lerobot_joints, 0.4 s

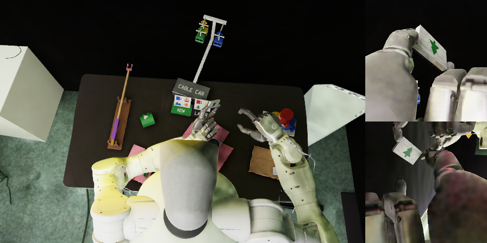R joints -11 -49 95 115 -117 -16 27, 398 -204 281, 43 78 -46, -73 0 -68, 44, tips -35 -69 202, -32 -121 202, -16 -76 100, 4 -80 92, 22 -87 79. L joints 44 -23 11 91 33 10 23, 450 -93 260, 51 -32 80, 37 -76 -54, 56, tips -40 73 198, -40 141 198, -12 79 98, 5 80 91, 25 86 80. Camera 5 4 1310, 34 2 -94, 4 -100 -1
{"right_j1.pos": -10.9, "right_j2.pos": -48.6, "right_j3.pos": 94.8, "right_j4.pos": 115.2, "right_j5.pos": -117.2, "right_j6.pos": -15.6, "right_j7.pos": 26.6, "right_grip.pos": 47, "right_thumb_x.pos": -35.3, "right_thumb_y.pos": -69.5, "right_thumb_z.pos": 202.3, "right_index_x.pos": -31.7, "right_index_y.pos": -120.6, "right_index_z.pos": 201.7, "right_middle_x.pos": -15.5, "right_middle_y.pos": -75.7, "right_middle_z.pos": 99.5, "right_ring_x.pos": 3.7, "right_ring_y.pos": -80.3, "right_ring_z.pos": 92.4, "right_little_x.pos": 22.0, "right_little_y.pos": -87.3, "right_little_z.pos": 79.1, "left_j1.pos": 44.1, "left_j2.pos": -22.8, "left_j3.pos": 11.4, "left_j4.pos": 90.7, "left_j5.pos": 32.7, "left_j6.pos": 10.3, "left_j7.pos": 22.9, "left_grip.pos": 59, "left_thumb_x.pos": -40.4, "left_thumb_y.pos": 73.3, "left_thumb_z.pos": 198.2, "left_index_x.pos": -39.5, "left_index_y.pos": 141.2, "left_index_z.pos": 197.8, "left_middle_x.pos": -12.3, "left_middle_y.pos": 79.2, "left_middle_z.pos": 97.6, "left_ring_x.pos": 5.3, "left_ring_y.pos": 80.2, "left_ring_z.pos": 91.2, "left_little_x.pos": 24.5, "left_little_y.pos": 85.6, "left_little_z.pos": 80.3}

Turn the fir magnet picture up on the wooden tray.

{"right_j1.pos": 3.0, "right_j2.pos": -36.6, "right_j3.pos": 73.7, "right_j4.pos": 103.5, "right_j5.pos": -125.7, "right_j6.pos": -37.4, "right_j7.pos": 17.4, "right_grip.pos": 49, "right_thumb_x.pos": -35.2, "right_thumb_y.pos": -69.8, "right_thumb_z.pos": 202.2, "right_index_x.pos": -31.5, "right_index_y.pos": -120.3, "right_index_z.pos": 201.6, "right_middle_x.pos": -15.5, "right_middle_y.pos": -75.6, "right_middle_z.pos": 99.6, "right_ring_x.pos": 3.7, "right_ring_y.pos": -80.3, "right_ring_z.pos": 92.4, "right_little_x.pos": 22.0, "right_little_y.pos": -87.3, "right_little_z.pos": 79.1, "left_j1.pos": 44.1, "left_j2.pos": -22.8, "left_j3.pos": 11.4, "left_j4.pos": 90.7, "left_j5.pos": 32.7, "left_j6.pos": 10.3, "left_j7.pos": 22.9, "left_grip.pos": 13, "left_thumb_x.pos": -40.3, "left_thumb_y.pos": 73.3, "left_thumb_z.pos": 198.2, "left_index_x.pos": -39.5, "left_index_y.pos": 141.2, "left_index_z.pos": 197.8, "left_middle_x.pos": -12.3, "left_middle_y.pos": 79.2, "left_middle_z.pos": 97.6, "left_ring_x.pos": 5.3, "left_ring_y.pos": 80.2, "left_ring_z.pos": 91.2, "left_little_x.pos": 24.5, "left_little_y.pos": 85.6, "left_little_z.pos": 80.3}
